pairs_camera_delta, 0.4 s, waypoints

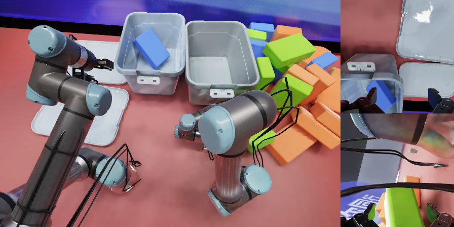R 342 149 939, 98 17 -9, -4 62 78, 88. L -290 -189 748, 4 -4 100, -100 -5 4, 88. Camera 999, 0 -47 -88

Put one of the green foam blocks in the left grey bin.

R: position x=+81 y=+18 z=-4 rotation rx=-4.5 ry=+2.2 rz=-0.1
